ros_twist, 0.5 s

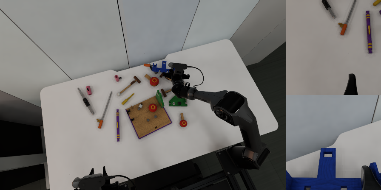R 537 -206 95, 76 -37 -53, -44 -90 0, 32. L 159 307 277, 66 -4 -75, -20 -97 -12, 35. Camera 197 119 916, 29 -10 -95, -33 -94 0

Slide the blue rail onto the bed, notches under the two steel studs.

right_twist: {linear: {x: 0.023, y: 0.107, z: 0.061}, angular: {x: -0.02, y: -0.03, z: 0.47}}
right_gripper: {position: 0.000}
left_twist: {linear: {x: 0.020, y: -0.013, z: -0.007}, angular: {x: 0.30, y: 0.04, z: -0.36}}
left_gripper: {position: 0.033}
